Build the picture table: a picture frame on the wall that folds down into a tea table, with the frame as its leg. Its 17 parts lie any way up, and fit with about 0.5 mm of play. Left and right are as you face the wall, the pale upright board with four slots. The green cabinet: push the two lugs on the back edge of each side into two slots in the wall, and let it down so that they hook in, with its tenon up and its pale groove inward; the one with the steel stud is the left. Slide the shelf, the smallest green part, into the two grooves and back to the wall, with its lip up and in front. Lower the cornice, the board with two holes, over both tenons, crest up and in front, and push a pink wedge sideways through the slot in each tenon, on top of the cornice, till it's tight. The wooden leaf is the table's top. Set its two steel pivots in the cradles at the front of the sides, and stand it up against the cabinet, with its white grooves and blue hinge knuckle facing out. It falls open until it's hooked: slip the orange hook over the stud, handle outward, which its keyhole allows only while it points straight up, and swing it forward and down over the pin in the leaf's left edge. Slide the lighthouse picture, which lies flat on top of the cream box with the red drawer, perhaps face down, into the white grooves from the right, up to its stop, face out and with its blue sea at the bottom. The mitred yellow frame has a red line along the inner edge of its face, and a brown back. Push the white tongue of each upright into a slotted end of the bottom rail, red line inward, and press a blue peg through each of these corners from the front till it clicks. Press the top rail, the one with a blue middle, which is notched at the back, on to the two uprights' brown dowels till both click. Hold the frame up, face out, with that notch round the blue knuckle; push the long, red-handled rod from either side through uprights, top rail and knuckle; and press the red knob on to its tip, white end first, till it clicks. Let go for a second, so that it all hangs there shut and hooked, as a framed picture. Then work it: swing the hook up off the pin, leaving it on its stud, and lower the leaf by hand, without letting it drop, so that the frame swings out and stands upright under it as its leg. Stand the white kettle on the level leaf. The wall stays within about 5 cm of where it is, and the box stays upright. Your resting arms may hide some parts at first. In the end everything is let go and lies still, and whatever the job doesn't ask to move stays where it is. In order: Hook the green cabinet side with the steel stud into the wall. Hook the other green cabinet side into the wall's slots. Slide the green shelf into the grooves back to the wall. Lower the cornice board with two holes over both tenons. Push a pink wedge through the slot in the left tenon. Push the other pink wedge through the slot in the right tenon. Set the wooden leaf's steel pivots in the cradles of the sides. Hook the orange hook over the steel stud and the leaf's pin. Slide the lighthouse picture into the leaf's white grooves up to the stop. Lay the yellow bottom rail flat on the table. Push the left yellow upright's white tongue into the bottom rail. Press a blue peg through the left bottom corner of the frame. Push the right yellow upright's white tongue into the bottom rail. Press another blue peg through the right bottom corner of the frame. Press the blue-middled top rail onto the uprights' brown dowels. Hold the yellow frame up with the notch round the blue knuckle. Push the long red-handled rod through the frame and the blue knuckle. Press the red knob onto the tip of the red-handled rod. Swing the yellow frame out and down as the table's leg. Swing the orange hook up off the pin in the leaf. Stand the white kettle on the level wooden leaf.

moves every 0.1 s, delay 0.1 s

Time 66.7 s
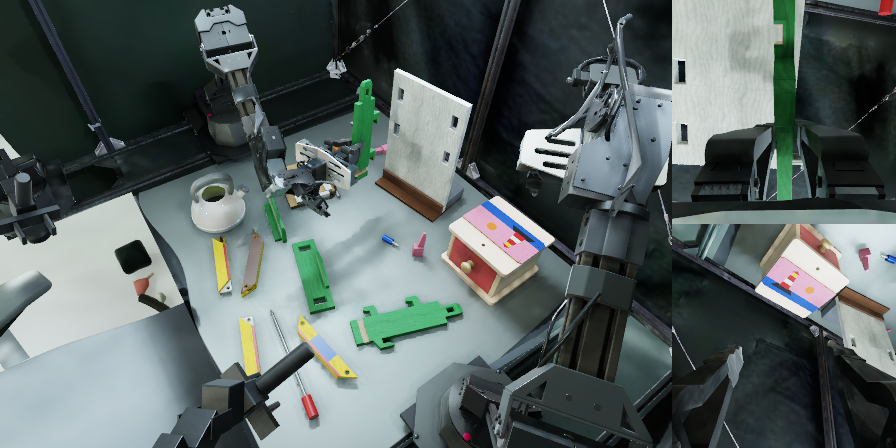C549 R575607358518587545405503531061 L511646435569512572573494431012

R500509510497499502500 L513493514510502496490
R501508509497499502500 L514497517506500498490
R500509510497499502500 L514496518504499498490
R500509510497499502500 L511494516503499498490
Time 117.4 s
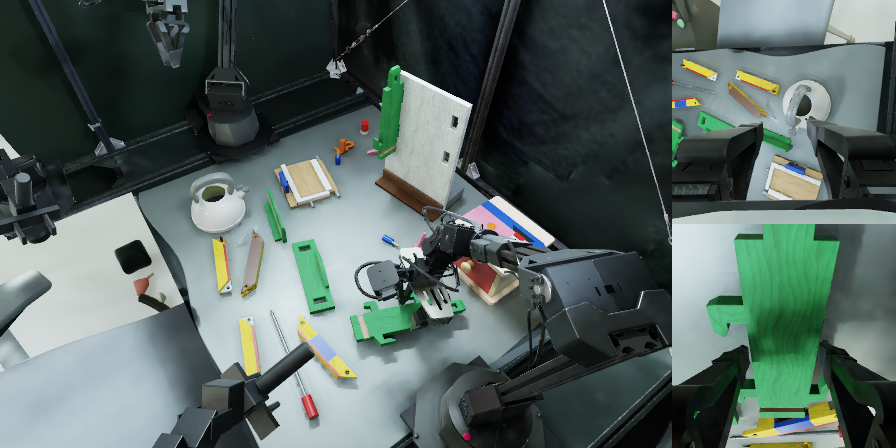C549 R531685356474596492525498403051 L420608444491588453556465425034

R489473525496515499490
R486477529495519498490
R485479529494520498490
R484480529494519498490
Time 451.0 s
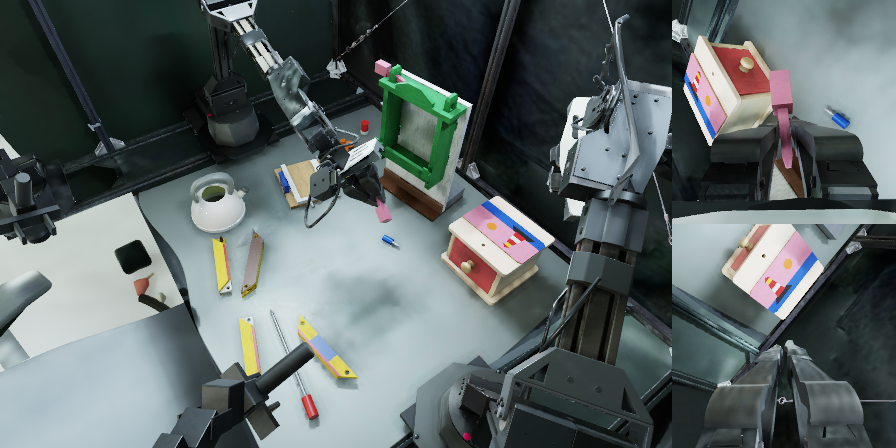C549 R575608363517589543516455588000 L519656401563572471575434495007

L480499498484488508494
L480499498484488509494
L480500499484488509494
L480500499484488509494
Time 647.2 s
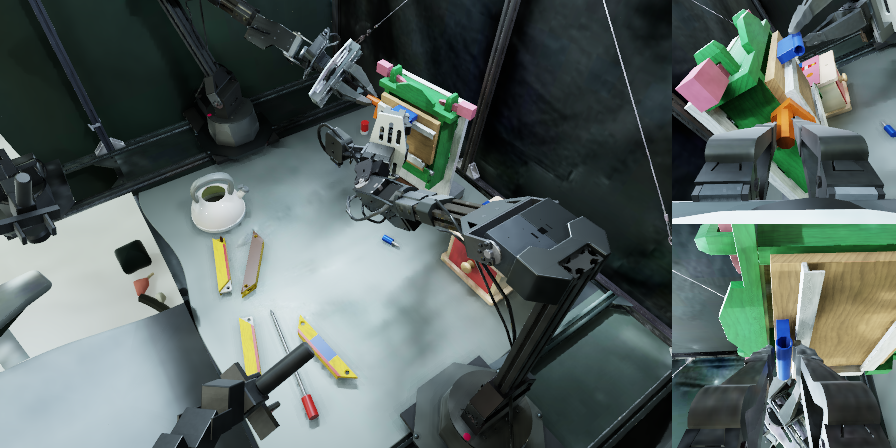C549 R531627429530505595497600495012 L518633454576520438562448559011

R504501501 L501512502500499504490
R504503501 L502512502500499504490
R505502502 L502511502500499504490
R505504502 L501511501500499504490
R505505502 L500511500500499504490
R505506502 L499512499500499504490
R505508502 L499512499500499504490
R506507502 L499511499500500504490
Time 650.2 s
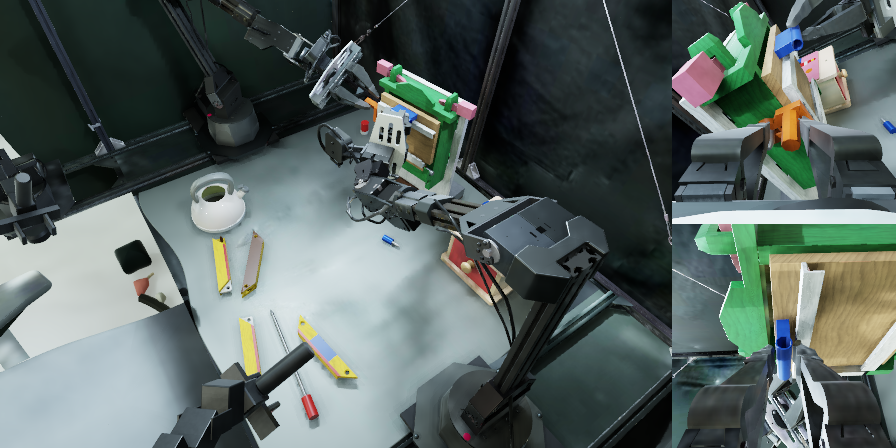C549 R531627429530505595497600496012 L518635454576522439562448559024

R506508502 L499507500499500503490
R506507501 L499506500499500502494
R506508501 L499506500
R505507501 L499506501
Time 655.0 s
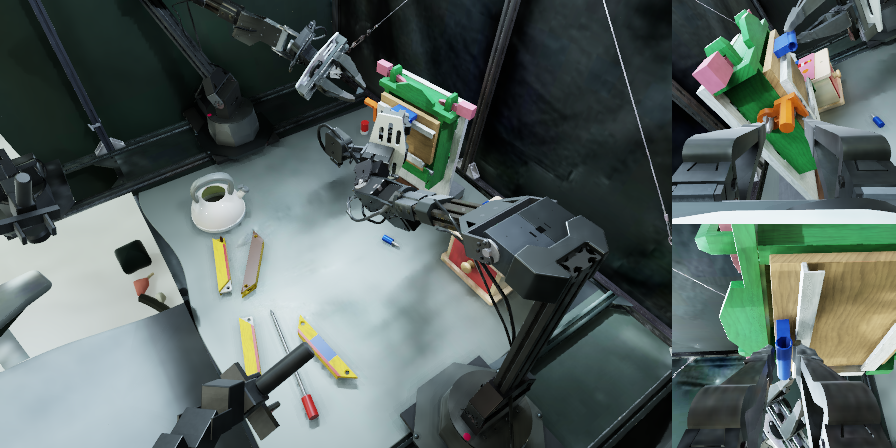C549 R531627429530504595497600496012 L510632459576521438562449559030

R506507501 L500501503
R507507501 L501502503
R506508501 L501501503
R506508501 L501502503
R506508501 L501502503
R507508501 L501502504
R507508501 L501501504
R506508501 L501502503
R507508501 L501502503
R506508501 L501502503
R506508501 L501502503
R503503501 L501502503
R500500500500500500490 L501502503
R500501500500500500516 L501502503
R500501500500500500516 L500502503
R500501500500500500512 L500501503
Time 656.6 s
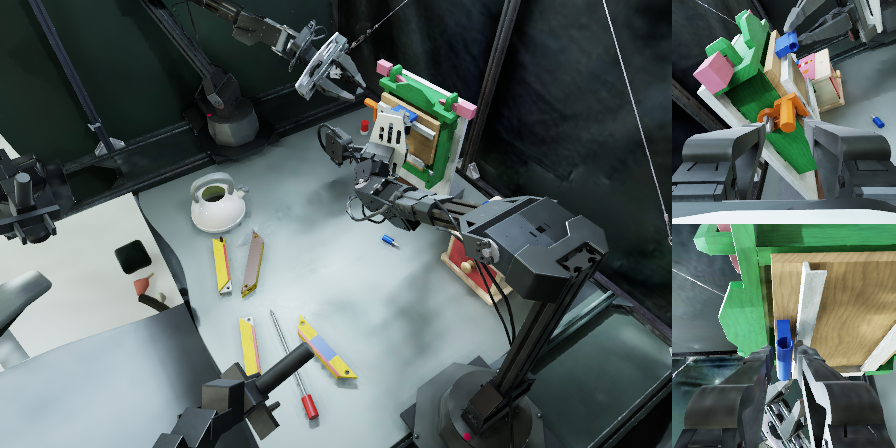C549 R532627430531505595497600496025 L510632459576521438562449559030

R494501499 L501502503
R491500498 L501501503
R492500498 L501501502
R492501498 L500501502
R492500498 L501500503
R492501498 L501501503
R491500498 L501501503
R492501499 L501501502
R493500499 L500502502
R493500498 L501501502
R492500496 L501501503
R491501493 L501501502
R490501490 L501501502
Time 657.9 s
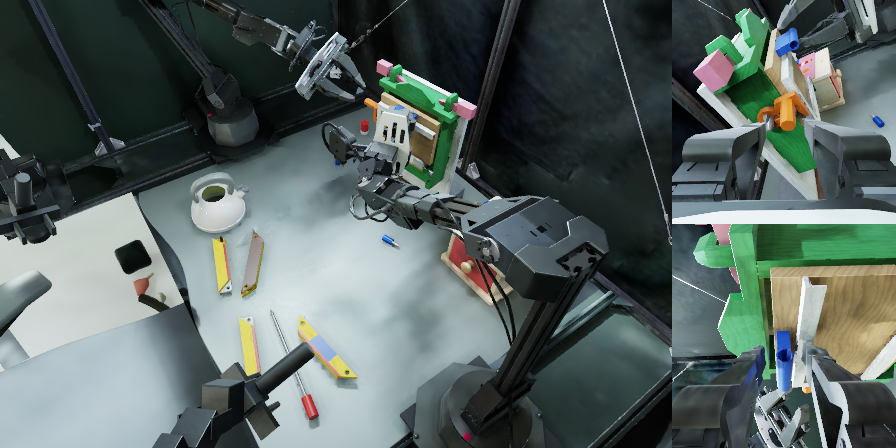C549 R533627430532505595497600496026 L510632459576521439562449559030

R489500488 L501501502
R490499487 L501501502
R492499490 L501500503
R494500492 L501501502
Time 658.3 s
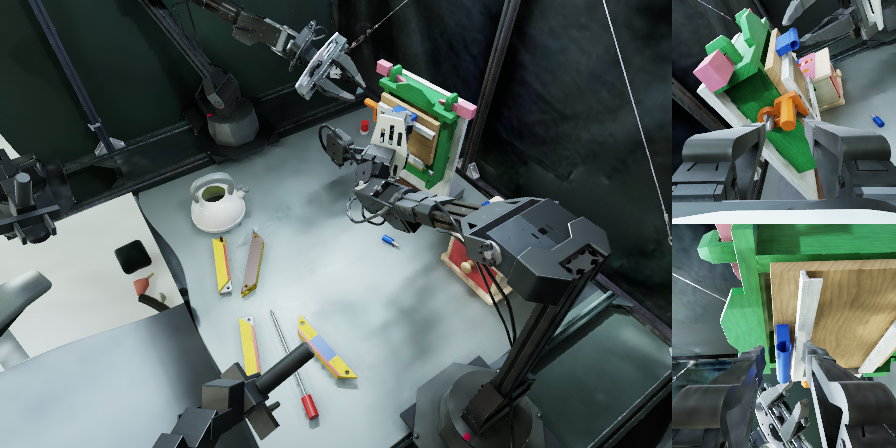C549 R531628428532505595497600496026 L510632460576521439562449559030

R494500493
R494500494
R494499495
R493499495
R494500495
R494500494
R493501495
R494500495
R494500494
R493500495
R494499495
R494499495
R493500495
R493501495
R491500485 L493494487501506499500
R490499475500500500500 L486488475501512497500
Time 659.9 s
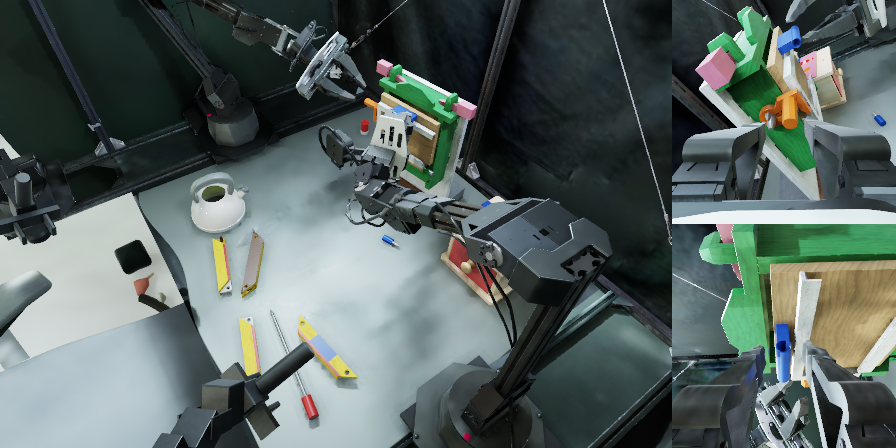C549 R532628427532505595497600496026 L510633460576522439563449559030

R488497472 L483484468501515496500
R483498467 L481480466501516495500
R480499461 L480480466501516495500
R477499457501498500500 L478480466500516495500
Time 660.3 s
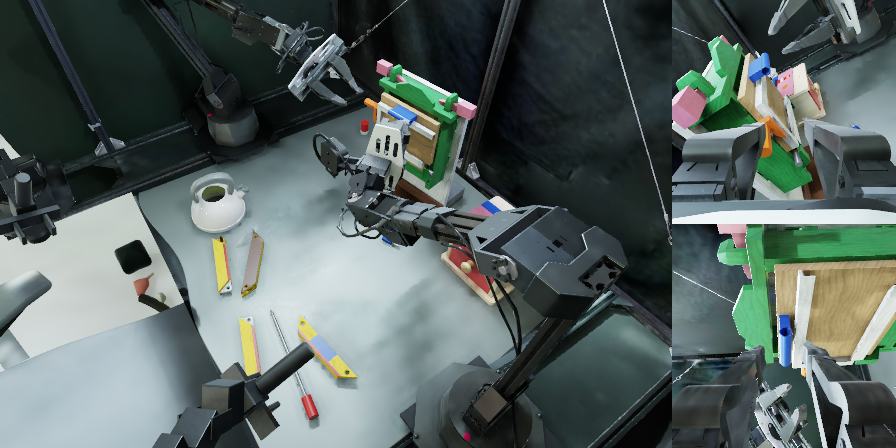C549 R528627417533505594496600496026 L504629450565521427570445546030

R483500470 L484483475500512496500
R488502469500499500508 L482484477500512496500
R492504463499501501508 L478483474501513496500
R490504457499501501500 L475482471501515496500
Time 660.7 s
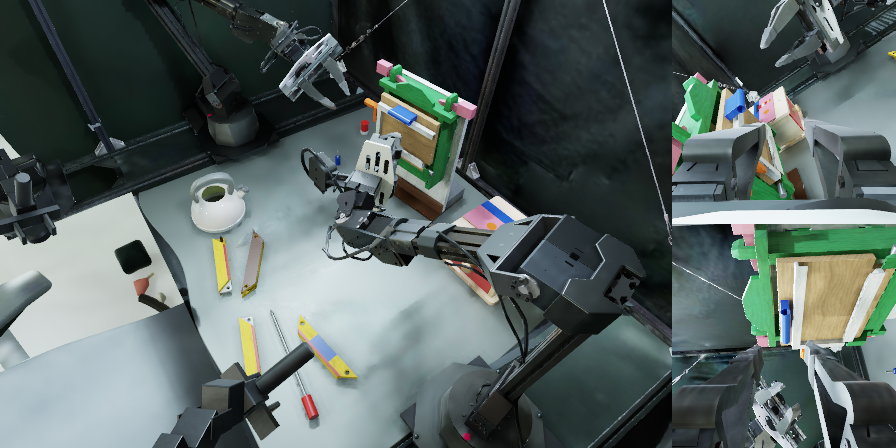C549 R525626406534505594494600497033 L499626442555520419574442535030

R501509463496505502500 L470482469501517496500
R516513471494510504500 L467482470501518495500
R521514479494511504500 L470483474501516495500
R523515485494511505505 L468484475502516496500
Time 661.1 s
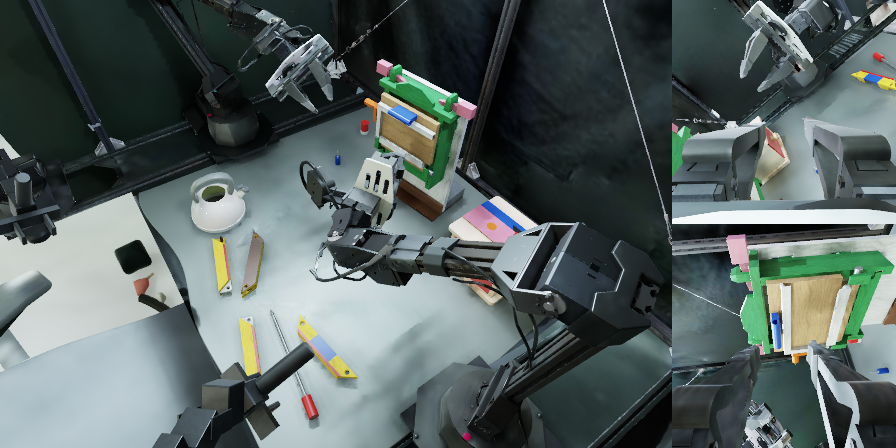C549 R528629396543512589488599493034 L489623433539521410576438519030

R525516489493512506505 L465484475502517496500
R523514492494511505500 L468485478502516496500
R524513492494512506500 L466486480502516496500
R524513491494513507500 L463486481503517496500
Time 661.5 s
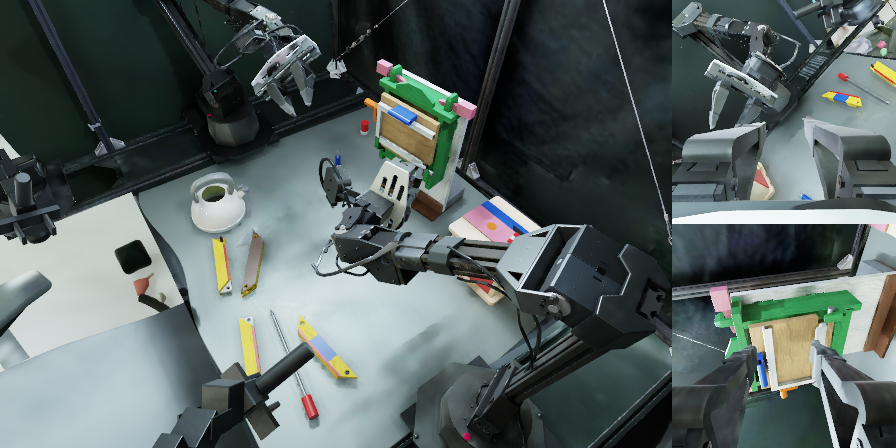C549 R536634393554522581480597487038 L479620426523523406576435503030

R520510492496511506500 L466487483503515496500
R520510494496511507500 L464488484503516496500
R521511494496513509500 L460489486504517496500
R518509495497511508500 L466489489504514496500
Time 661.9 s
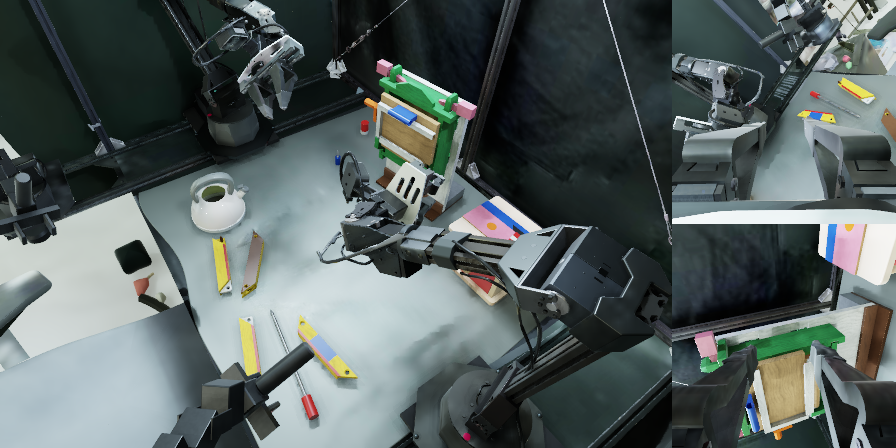C549 R545639391564532570469594485038 L467618421506528404573433485030

R518510494497512508505 L463490491504515496500
R518513493496513509505 L461491492505516496500
R515510494497511508500 L466491493504514496500
R515511492496511508500 L464492496505515495500
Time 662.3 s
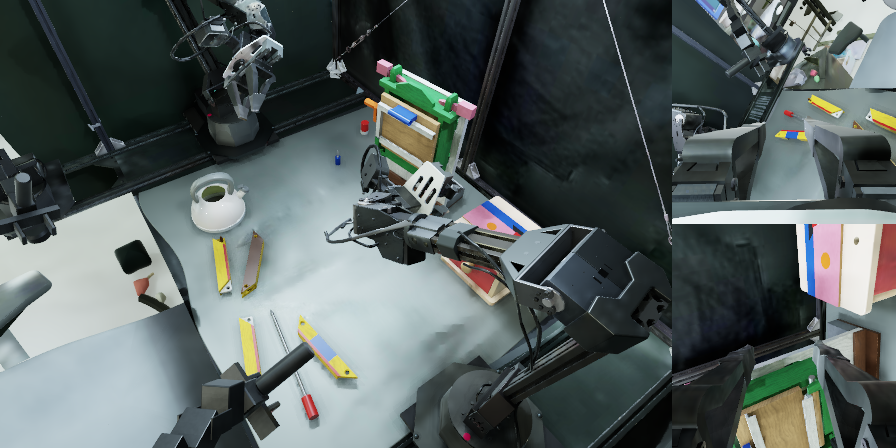C549 R552642389571542557458590487043 L455617418491535407566432468030

R515512492496513510500 L460492497506516494500
R512509493497510508500 L468492498505513496500
R512510493498512509500 L466493501506514495500
R513512492497513510500 L463495504507515494500
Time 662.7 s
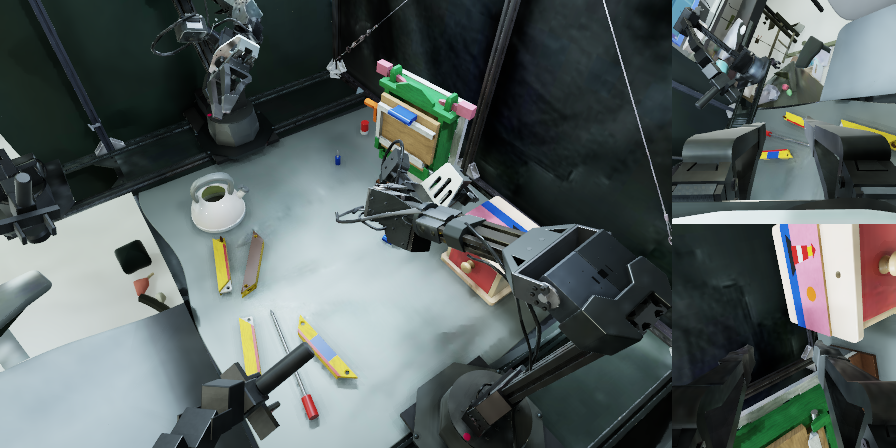C549 R557646386573551545447584490043 L444617418479543412556432453030

R509510495498510508500 L469494503505512495500
R510510494498511508505 L470494505506513493500
R510512493498513511505 L468494509508514492500
R512515492498516513505 L462494514510516490500
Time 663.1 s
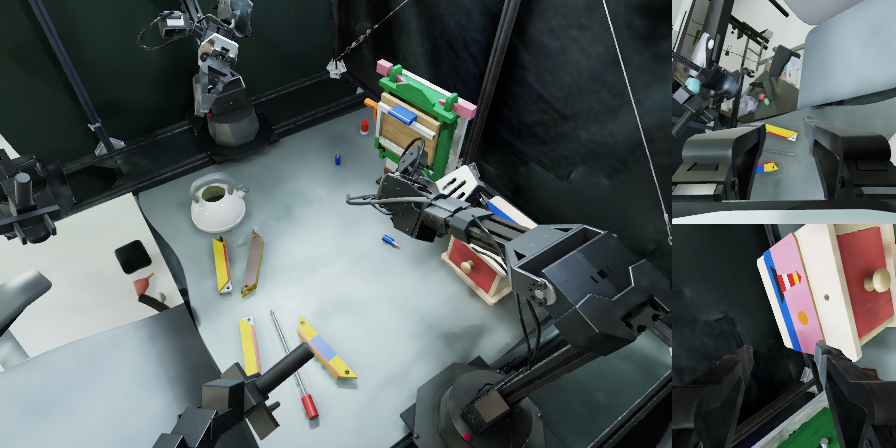C549 R562650383573561531436577497047 L434617420468553422542434438030

R513515492498518513500 L463494517510516488500
R509514492498517514500 L468494519510515486500
R507514492498517514500 L472493521510514485500
R506512494500517514500 L478492524510512484500
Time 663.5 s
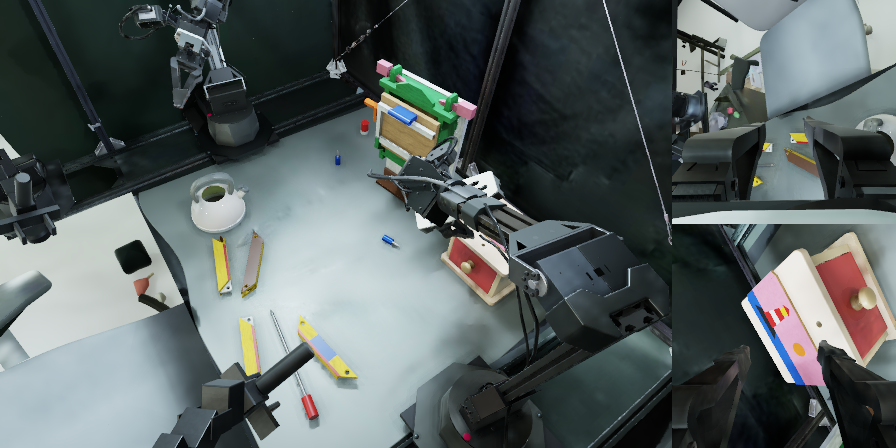C549 R567654380566574514425565511049 L422617427464569437520440423030

R505512494500517514500 L483490525510511483500
R504510495500517515505 L490486526508509481500
R504510497501517515505 L494483526507507480500
R502509499502516515500 L501476526505503478500
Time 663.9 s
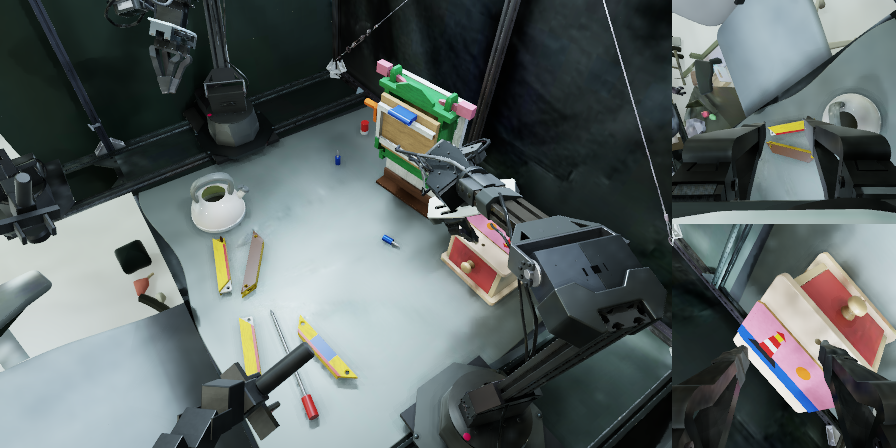C549 R570657378554584501419551529054 L418614436474583451499449414030

R502507501502516514500 L507471526503500477500
R501506502503516514500 L506479516500500485500
R501505503503517514500 L503487506498500493500
R502504505504517515500 L503493500
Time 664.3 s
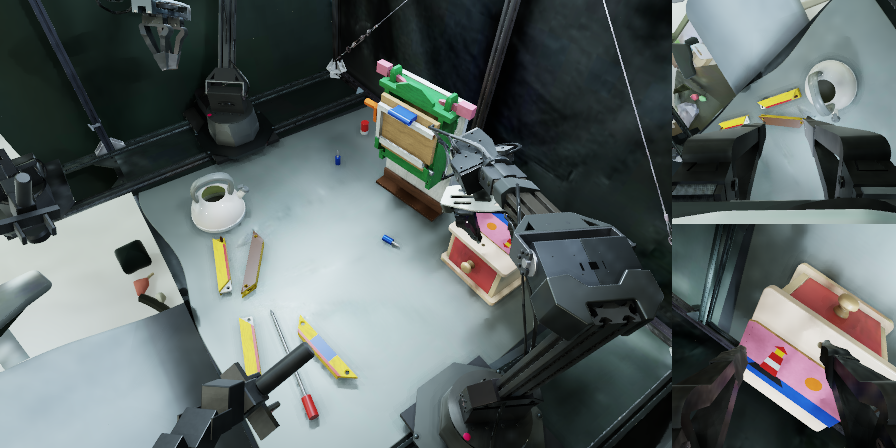C549 R572659378538592494420536548054 L419608443490589455488454412030

R502503507504516515500 L500494499
R504502510505516515500 L499494499
R505500513506516514500 L499495499
R508499515506516514500 L498495499
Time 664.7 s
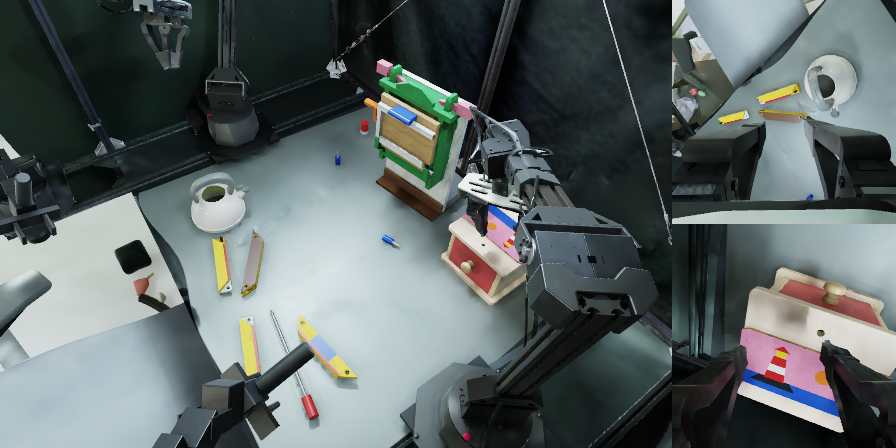C549 R574659380520598493428519567054 L419608443491589455489454412030

R509498516507515514500 L498495498
R517499520507513512500 L499495498
R522501525506511510500 L499496498
R522502523505508508500 L499495498
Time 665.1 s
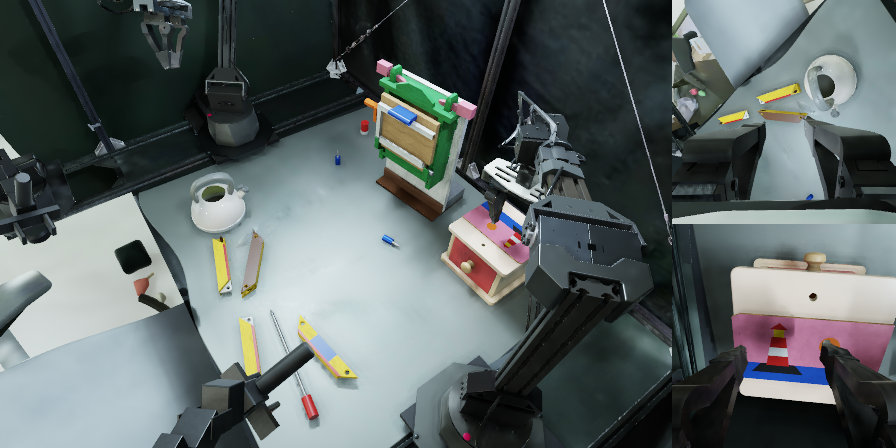C549 R581659386505600498441504580054 L419608443491589455489454412030

R519504519503504505500 L499495498
R516505516 L498495499
R513505514 L499495498
R510504512 L498495498
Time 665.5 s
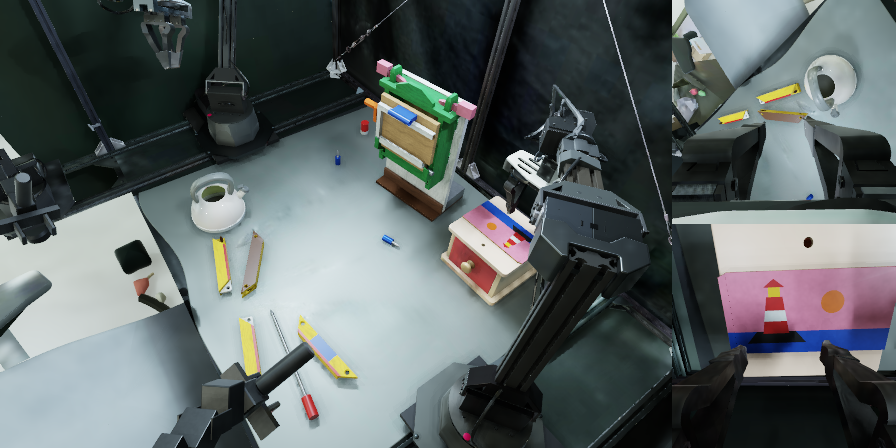C549 R588660391501600500444500583054 L419608443491589455489454412030

R508503511 L498495498
R506503509 L499495498
R504502508 L498495498
R503502507 L499495498
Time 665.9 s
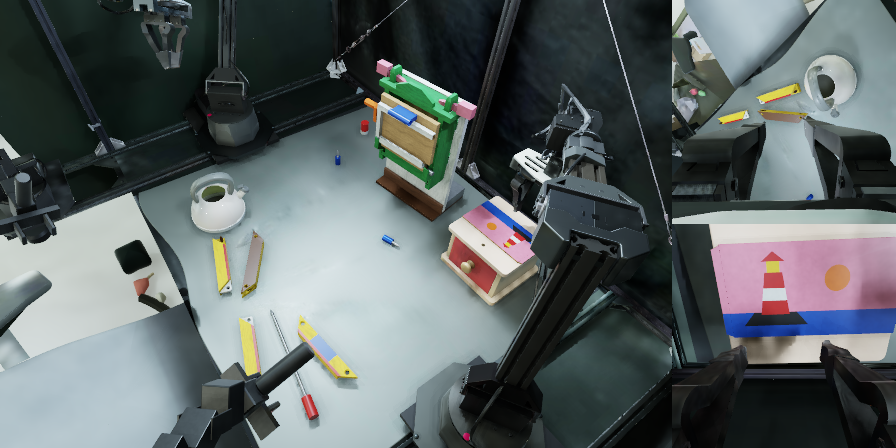C549 R592661394501600500445500583054 L419608443491589455489454412030

R503502507 L498496498
R504502508 L498495498
R501501506 L498496498
R499500504 L499496498
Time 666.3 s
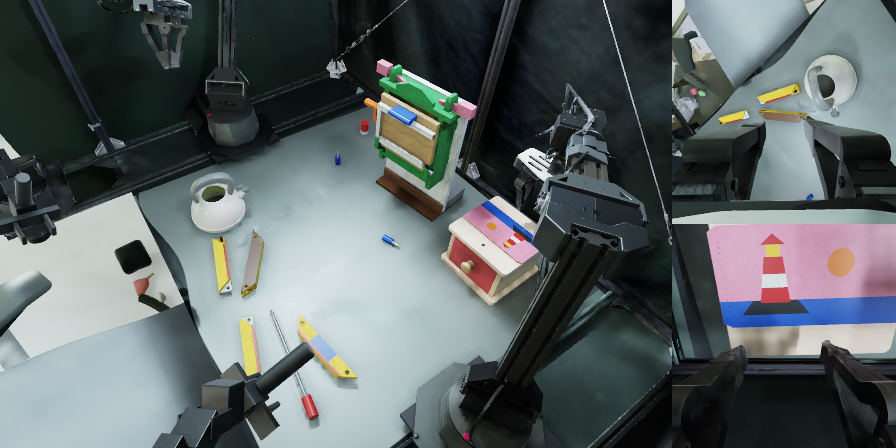C549 R594662395500600500445500583054 L419608443491589455489454412030

R497500504 L499496498
R498500504 L499495498
R497499504 L499495499
R496499504 L498495498
R496499504 L498496498
R497499504 L499496498
R497499504 L498495498
R497499503 L499495498
R496499503 L499495498
R496500503 L498496498
R496500503 L498495498
R496500503 L499495498
R495502505501496500500 L499496498
R494504507501493500500 L498495498
R494506509501493500500 L498495498
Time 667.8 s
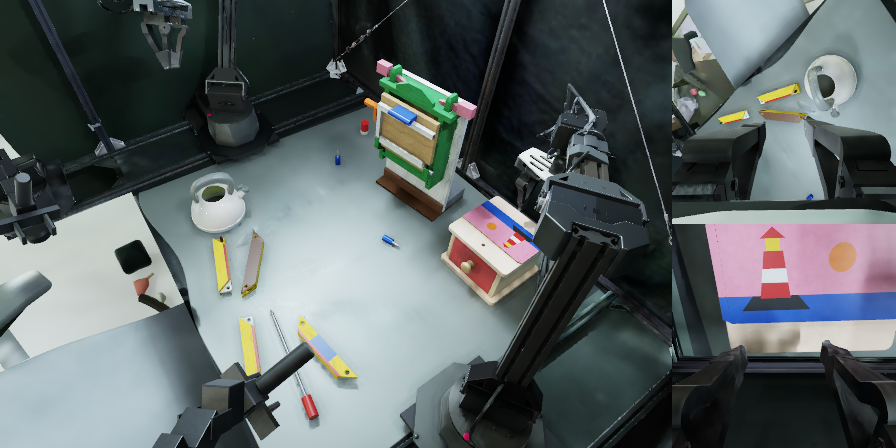C549 R595663395501600500443500582054 L419608443491589455489454412030

R493506508501494501500 L498495498
R492503507501495500500 L499496498
R492501506501496500500 L499496498
R492500505501496500500 L499495498
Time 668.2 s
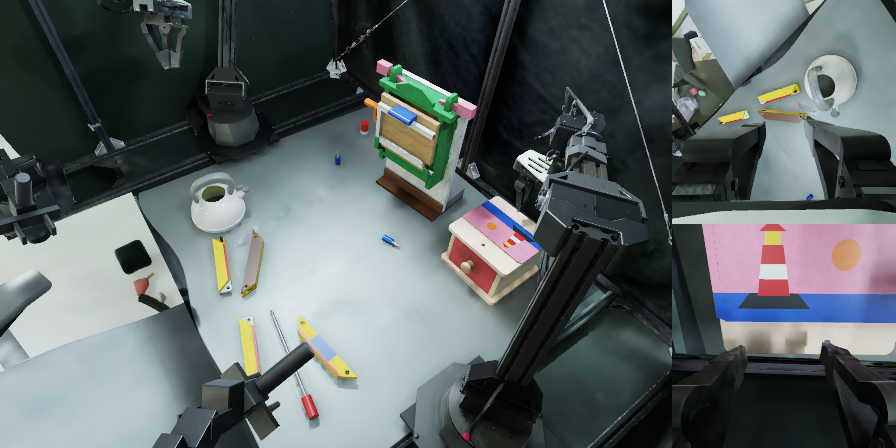C549 R595664396500600500441500580054 L419608443491589455489454412030

R493500505501496500500 L498496499
R494498502500499500500 L498496498
R496496499500502500500 L498496498
R496496499 L498496498
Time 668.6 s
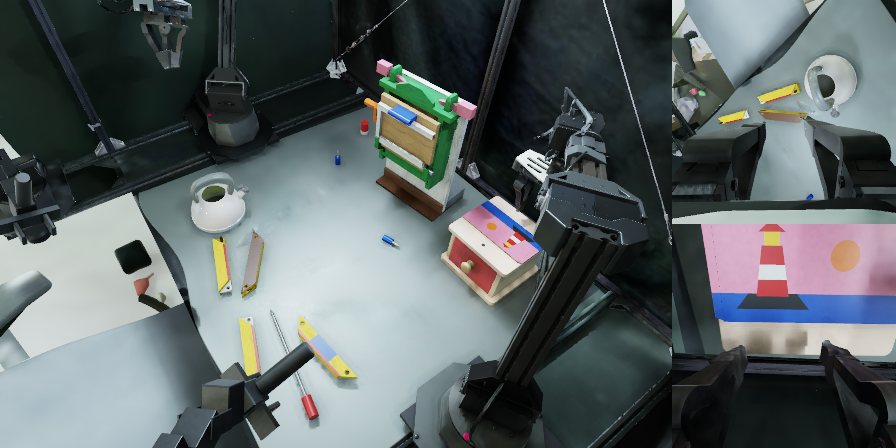C549 R595664396500600500441500581054 L419608443491589455489454412030

R496497500 L498496498
R495497501 L499496498
R496496501 L499496498
R496496502 L498496498
R495496502 L498496498
R496496502 L499496498
R496496502 L499496498
R495497502 L498495498
R495497502 L498495498
R496496503 L499496498
R496496502 L498495498
R496496502 L499496498
R496501503 L499496498
R496506502 L498495498
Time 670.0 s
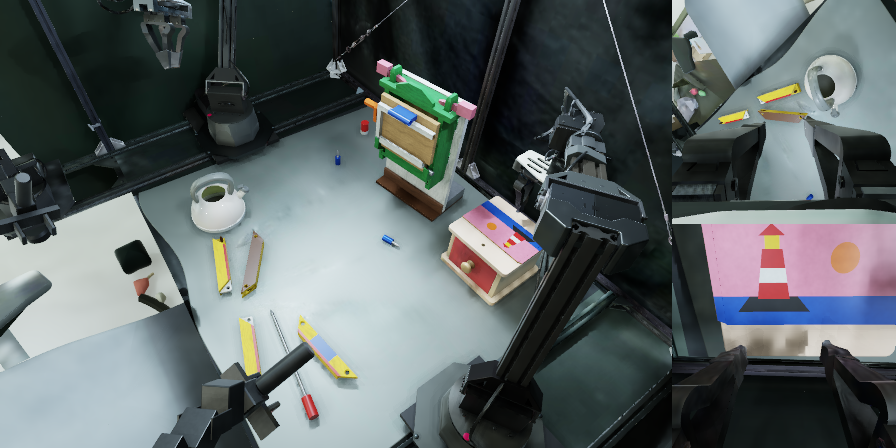C549 R595664396500600500442501581054 L419608443491589455489454412030

R496508501 L499496498
R495511499 L499495499
R495511499 L498495498
R494510499 L499496498
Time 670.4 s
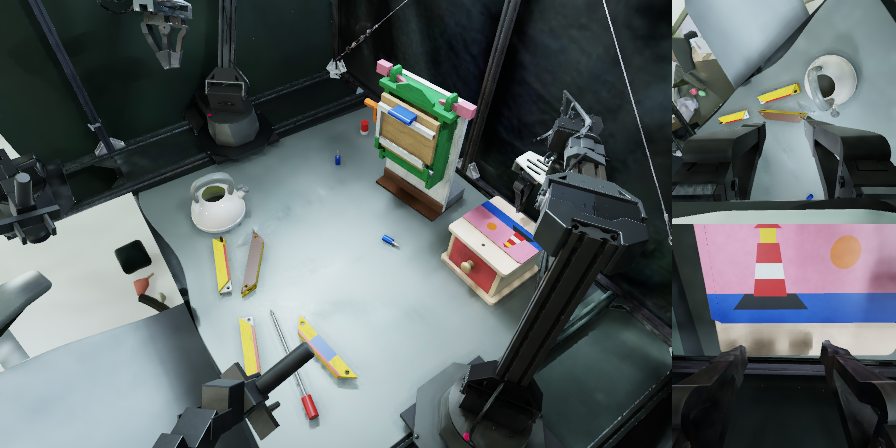C549 R595666397501600501442500581054 L419608443491589455489454412030

R494509499 L498495498
R495510499 L498495498
R494511499 L498495498
R494511499 L499496498
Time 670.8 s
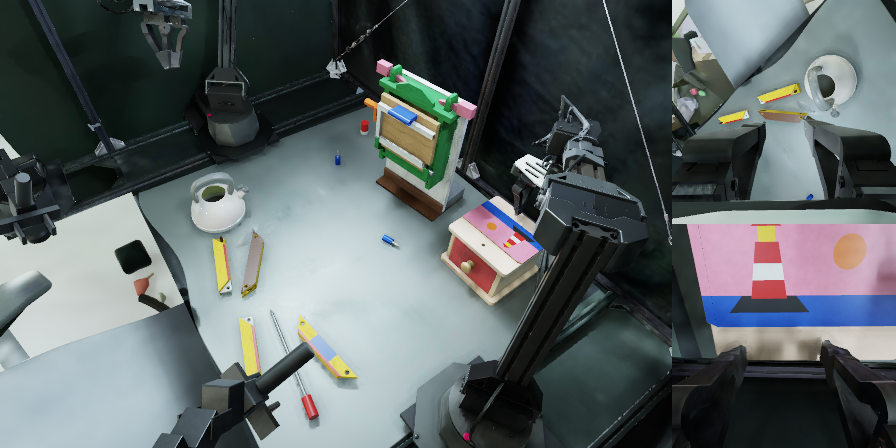C549 R595668397501600501442500581054 L419608443491589455489454412030

R493509498 L499496498
R494509499 L499496498
R495508498 L498495498
R493508498 L499496499
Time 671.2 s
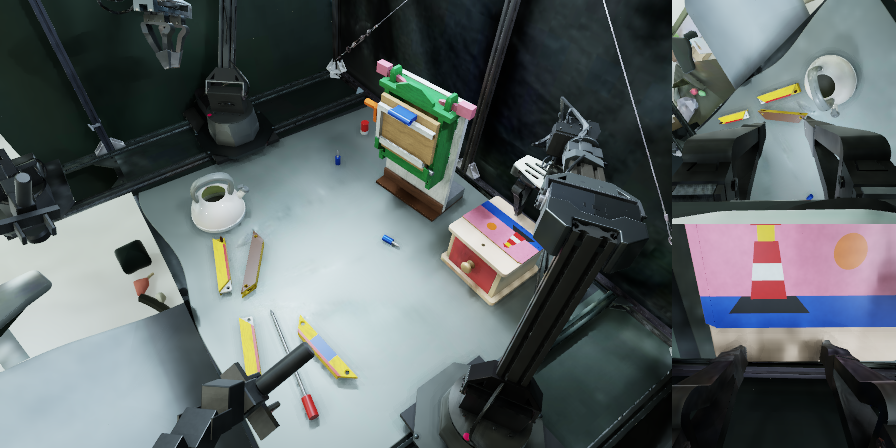C549 R595668397501600502442499581054 L419608443491589454489454412030

R493509498 L498495498
R494509498 L499496498
R495509498 L499496498
R494509498 L498495498
R494509499 L499495498
R494509498 L499496498
R494509498 L498495498
R494509498 L499496498
R494509499 L499496499
R494509498 L498496498
R493509498 L498496498
R494509498 L498495498
R494509498 L499496498
R490508498 L498496498
R487507498 L499496498
R482508497 L499495498
R478507496 L499496498
R475507496498497502500 L498496498
R472507497498497502500 L498496498
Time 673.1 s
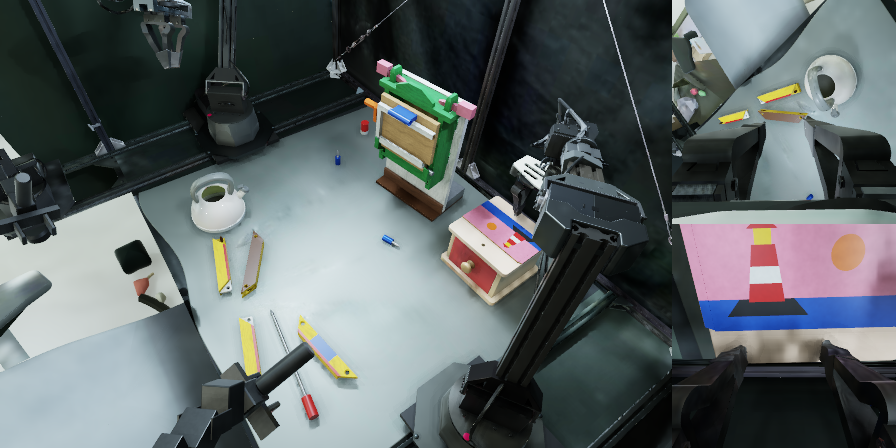C549 R594668396503600503444499583054 L419608443491589454489454412030

R470507497498496502500 L498496498
R469507497498496502500 L499496498
R468507498498496502500 L499496498
R469507497498496502500 L498496498
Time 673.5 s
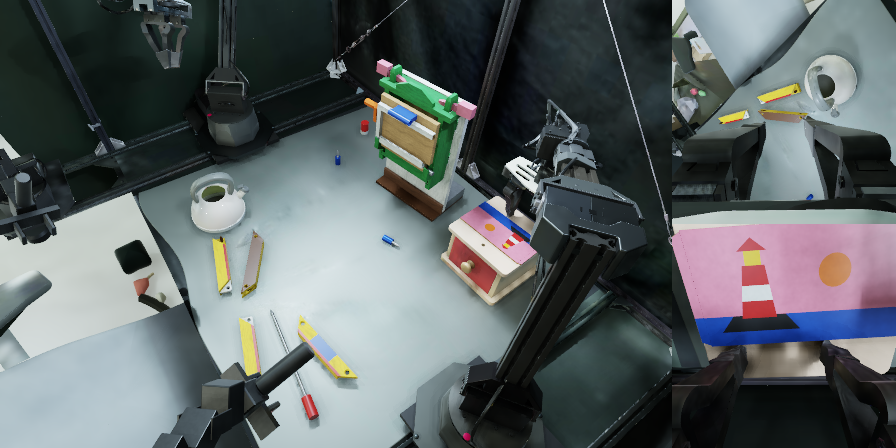C549 R589668396503600503444500583054 L419608443491589454489454412030

R469507498498496503500 L499496498
R469508497498496503500 L499495498
R469507497498497503500 L499496498
R470507498498497503500 L498496498
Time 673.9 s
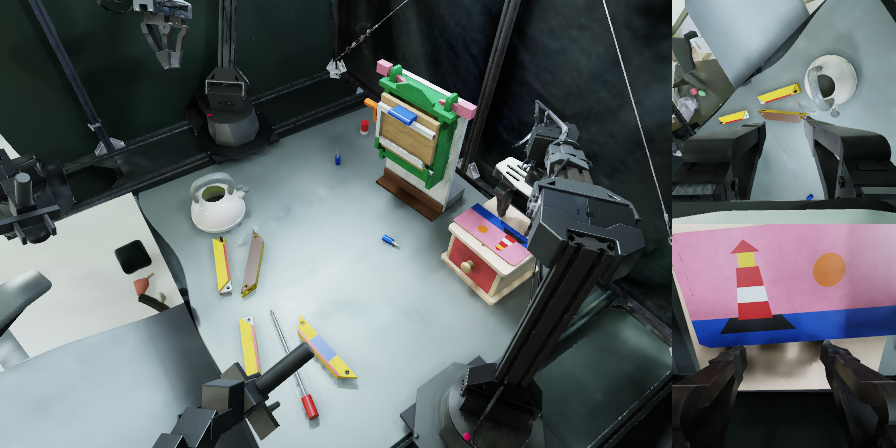C549 R585668395503600503444500583054 L419608443491589454489454412030

R472508498498497503500 L498496498
R473508497498497503500 L498495498
R473507497498496502500 L499496498
R473508497498496502500 L498495498
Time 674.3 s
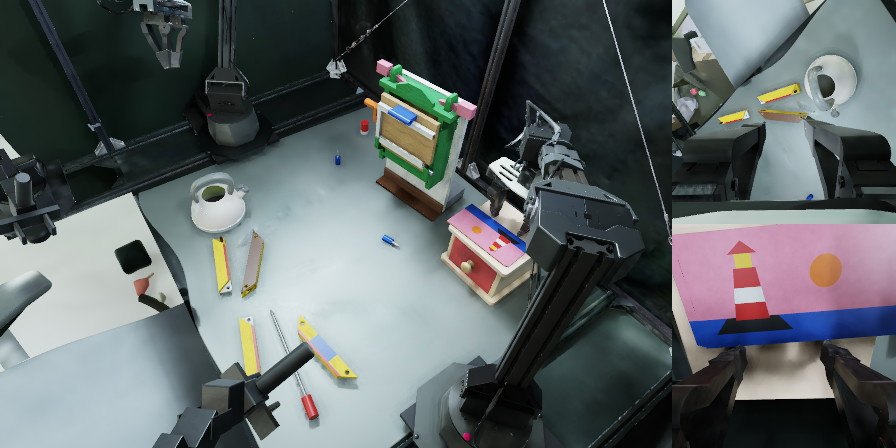C549 R582668395503600503444499583054 L419608443491589454489454412030

R475508497498496502500 L498495498
R479508497498497502500 L499495498
R481508497498497503500 L499496498
R482507497498497503500 L499496498
